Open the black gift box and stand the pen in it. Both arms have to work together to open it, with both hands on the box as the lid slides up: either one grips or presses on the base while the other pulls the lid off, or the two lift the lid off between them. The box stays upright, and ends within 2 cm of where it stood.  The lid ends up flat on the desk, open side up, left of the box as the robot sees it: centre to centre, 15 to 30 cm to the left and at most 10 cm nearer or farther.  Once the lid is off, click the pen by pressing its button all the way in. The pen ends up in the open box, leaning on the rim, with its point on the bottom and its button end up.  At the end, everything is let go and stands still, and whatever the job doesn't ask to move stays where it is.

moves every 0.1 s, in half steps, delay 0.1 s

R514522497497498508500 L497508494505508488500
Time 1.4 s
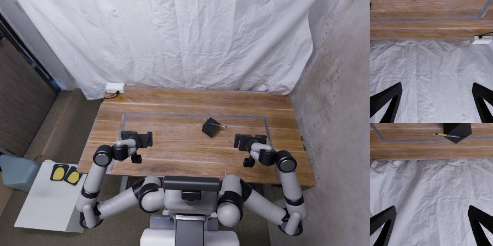C558 R570705357503563578400498505089e604725266 L446705362504562578400500504090e404723272

R529550494493496515500 L493514485512516475500
R539562495492498521500 L493516491513516467500
R538562497492500521500 L496512500511514465500e536580499
R536560503492498521500 L505510510507514464500e529566512
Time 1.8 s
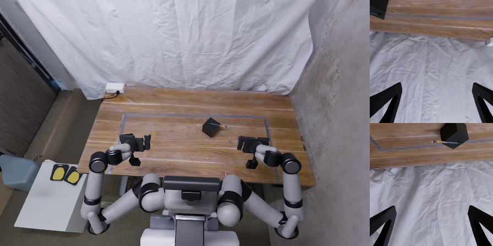C558 R576715357494565576401487504089e601731264 L446710361525556579403520517090e408732269

R534560507494498520500 L510508519507512462500
R531556513496498518500 L518510530501512464500
R531552517498498518500 L521512536499510464500
R530550525499498516500 L526510544497510464500
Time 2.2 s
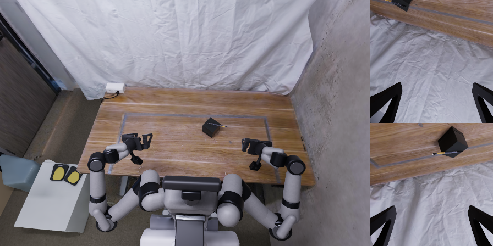C558 R583727360485567573403474503089e597738265 L450714366545547576413543525090e412741272

R528550528499498516500e488530521 L530512549493510463500e493504517
R524546530499498512500e490524523 L533512555491508465500e482490521
R522544530499498510500 L535516557489508469500
R512528521499498508500 L521512540492504481500
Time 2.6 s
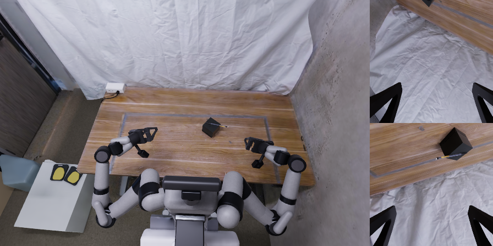C558 R589737366479567571406467503089e595744269 L458719376561539569429566526090e410742277

R512522523499500508500 L521502542494502481500
R512528529499498506500 L530506553490502477500
R510532527499498506500 L528512549490504481500
R510522527e495508518 L526506550491502483500
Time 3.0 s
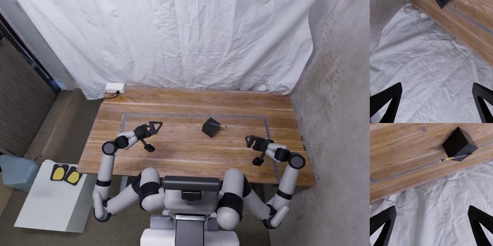C558 R592742371476566571407463503089e594748276 L464721384568535564440576523090e407739283

R509524531499498506500e498504518 L531508557488502479500
R505528531 L535512557488502481500e470450548
R507522533 L533508557487502485500e470440552
R507524533500500504500 L537512557485502487500
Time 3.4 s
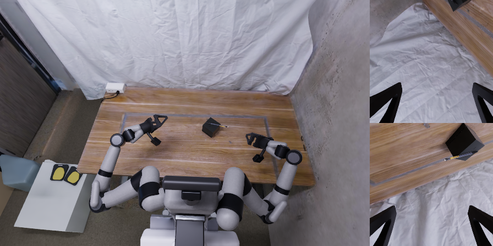C558 R595747378475566571408461503089e593749281 L472724394575531559452587515090e403732291

R507526533 L537510561487500485500
R502516518e510492503 L519498540495498492500
R500512520496498502500e520482498 L519498540494498496500
R504522526494498499500 L532506551489498491500
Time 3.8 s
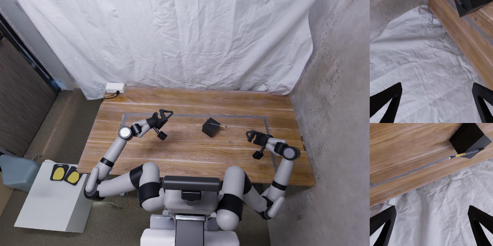C558 R596750383474566570408460504089e593749285 L479727403578529556461592507090e400724302

R507528535494498499500 L539510560487500489500
R504512522e527472492 L518482546499498492500
R502512522498498500500e539458485 L523490542495496494500
R504522524492496495500 L536510545486498495500
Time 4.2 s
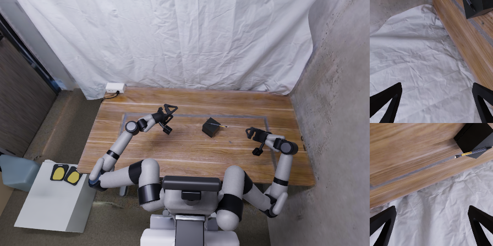C558 R598752389474567570408460504089e597745286 L485729411579529554466594500090e404724312

R507530533490498495500 L547520556483498493500
R504514520 L527500540492498495500
R506504525496498496500e531454509 L531500533492498495500
R507516531490498495500e537440517 L541516540484496497500
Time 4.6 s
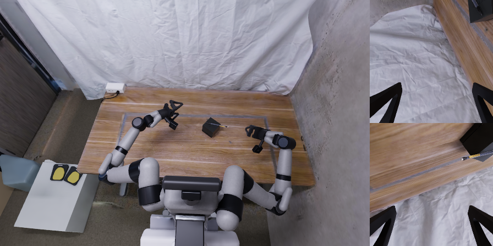C558 R600756395476570567407463505089e603738288 L493733418580530551470595491090e411729320

R509522533487498493500 L554524549480496496500
R504508520492498495500 L531508535490498497500
R506502519493498493500 L531506533490496501500
R508508519489498493500 L541522536484494503500
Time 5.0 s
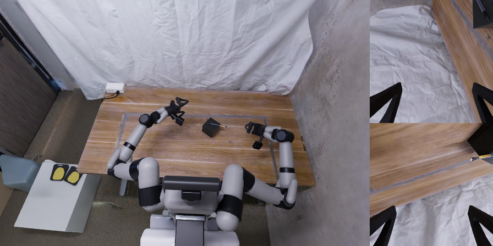C558 R601759400477576561406466506089e607729293 L501736425580535549472594480090e419731327

R510510523487498493500 L559528539480496502500
R509500517493500493500e512460521 L536514527488498501500
R507498513493498493500e510460519 L534512525488494505500e538510525
R507504509489498493500 L544526526481492510500e546510528
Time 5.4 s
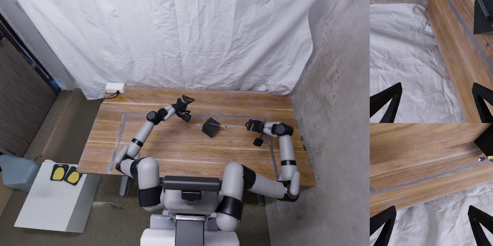C558 R602760403479581556405471508089e609721298 L510741430578542547470590469090e427733333

R507506511487498491500 L562530527479494510500
R509498511487496491500 L564530521479494514460
R509498509485496491500 L561530519478492518460
R503498506489496493500 L551522510483494515465
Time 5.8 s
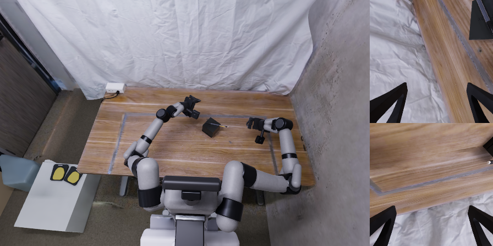C558 R605761405484587547403477509089e609715304 L522749434571556543464581454055e436733339

R500496504487496493500e495464532 L552526504482494519486
R502502500481496492500e491458537 L552536500480490526500
R504498500486498495500 L540522497487494517500
R504488504491496493500 L541514491487496517500
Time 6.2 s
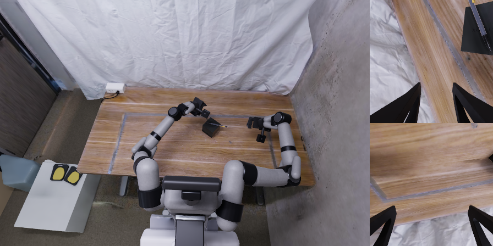C558 R607761405488592538402483510089e607709311 L533754433562569538456570444040e445730344

R501498494483494493500 L535530493482492529500
R499504490479494492500e483466539 L552538478479492534500e564486521
R495500494478494494500e481462539 L557526471481494531500e569484520
R501490494481494492500 L547526470483492531500
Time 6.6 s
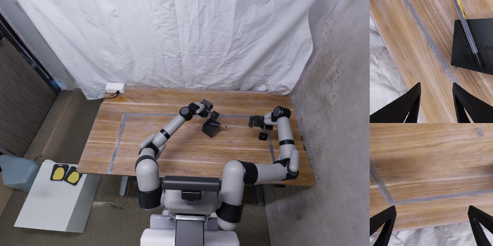C558 R608763403493597524401490509089e605705317 L541761430543585531447551433040e455727348

R501486494483494493500 L541530469483492533500
R492494495488496497500 L526514482490496519500
R491504489486496499500e484474519 L521508484493496517500
R495506486484496497500e484470519 L514516481490494523500
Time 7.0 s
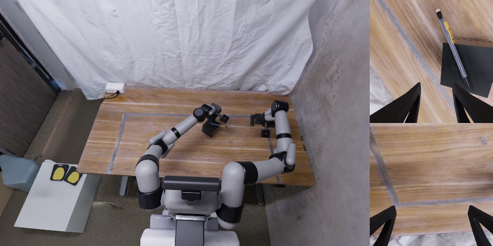C558 R610761401496599514400495508089e601701322 L546766425527593525442536427040e466724350

R499494492488496497500 L520520474488496523500
R494488501 L517504485495498512500
R493498493492498499500 L507502493497496510500
R495506490490498497500e485476515 L503510490495496514500
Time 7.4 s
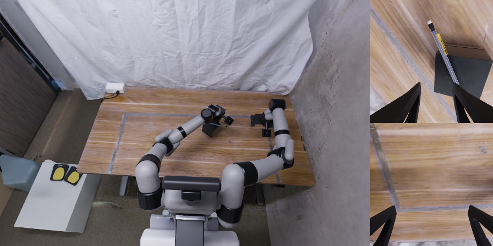C558 R611759400498600509400497507089e599696324 L550768421517596521440527424040e472720351

R495504492490498497500e483474515 L505512486493496513500e524470506
R496492502496498500500 L509504489495498510500e520468506
R494494501496496500500 L506498495497498508500
R494502496494498499500 L504502496497496508500
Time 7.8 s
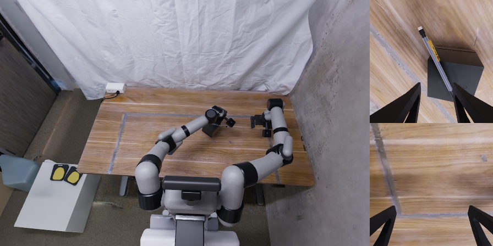C558 R611759399500600505400499506089e597693326 L551770419509598517439519423040e476717352

R493508493492498499500e483480513 L505508490497496508500
R495506494494498499500e481474512 L503506490497498508500
R494496503 L500504496498498506500e510478503
R491490507 L496502502e506480502
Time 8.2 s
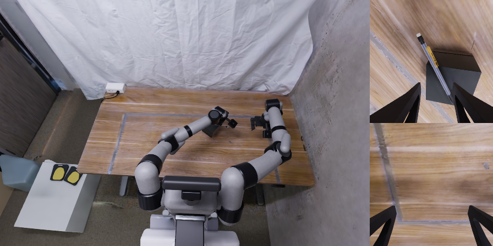C558 R611760397501600501400501506089e595691328 L552772416505599515439514422040e478715352

R494500501 L496496506
R494504499 L498496506
R496504500 L498498506
R496504500 L498500506
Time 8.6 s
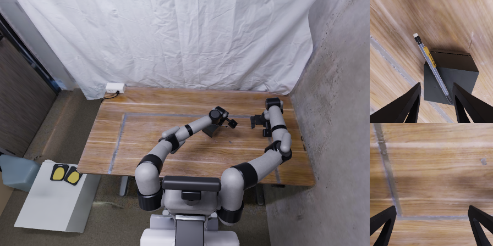C558 R611759398500600501400500506089e595690328 L552771416504599514440514422040e479713352

R496504500 L498500504
hold
hold
L496504504498494500495
L490508505496490500495
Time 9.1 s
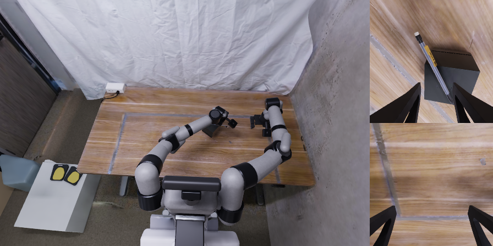C558 R611759398500600501400500505089e595690328 L552772417504599514441514421039e480713352

L485518507492482499492
L481526506488476501492
L488532505490484501494e524490498
L498538498494492499500e520494496
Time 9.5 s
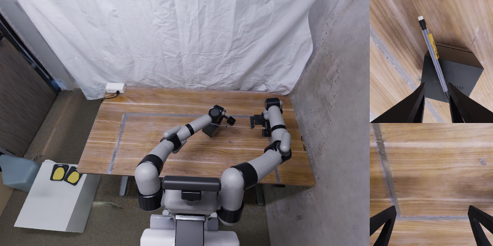C558 R610759398500600501400500505089e595690328 L548775420502599510452509413027e482712352

L502532496
L506524497
L506520497
L504518494
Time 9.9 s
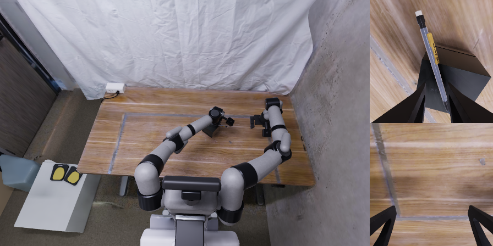C558 R610759398500600501400500505089e595690328 L548780420502600510453509412027e485712351

L502510496498502500495
L504506496498502500495
L502504496498500500492
L502504496498500498492
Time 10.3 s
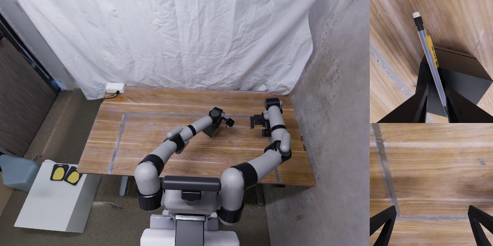C558 R610759398500600501400500505089e595690328 L548781420501600509453509412020e485712351

L502504496498502498492
L500504496498502500494
L500502498500500500495
L500502498500500500495
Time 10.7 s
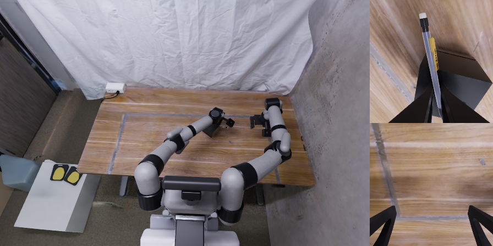C558 R610759398500600501400500505089e595690328 L549781419502600509453509412007e486712351

L500502500500500500495
L498502500500500500495
L498500500500500500495
L496502502500500500506
L498484500
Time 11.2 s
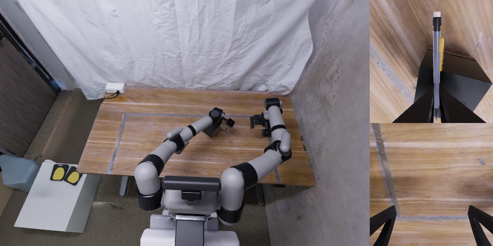C558 R610759398500600501400500505089e595690328 L549781419502600509452509413006e485712351

L498468498
L498460496
L498454498e489470507
L496470500e496474504
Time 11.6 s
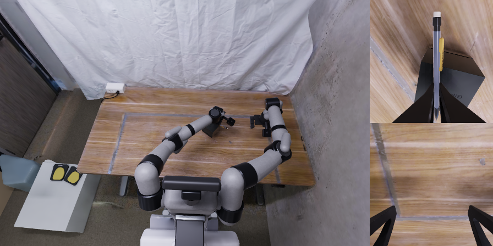C558 R610759398500600501400500505089e595690328 L549776418503600508452509412006e483711352

L496484504
L496494504
L498496502
L500496500
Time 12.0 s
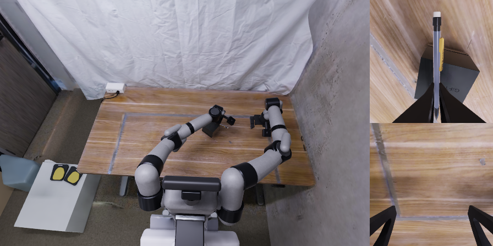C558 R610759398500600501400500505089e595690328 L549774418503600508453508412006e482709352

L500496500
L500496500
hold
hold
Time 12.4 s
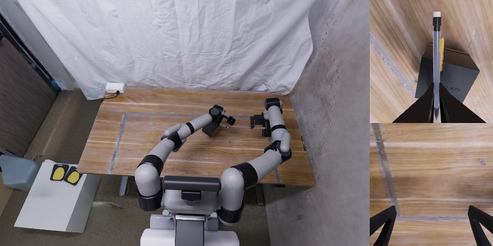C558 R610759398500600501400500505089e594690328 L549774418503600509452509413006e481709352

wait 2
R488500505500504500500 L489498491500498500500
R475504508500508500500 L473500484498496500500
R452504518502514502500 L452502470496494502500
R442500523502518502500 L433506464496490502500
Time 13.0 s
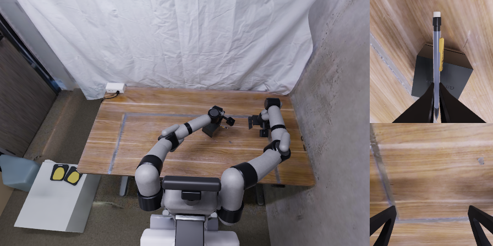C558 R606762398499600500401499512089e593689329 L545773415503600509454509412006e475710353

R444496527504516502500 L435506464496492502500
R441496529504516502500 L432504468496492502500e432484500
R441498529504518502500 L433504462496492502500e432478498
R439500529504520502500 L434496468500490500500
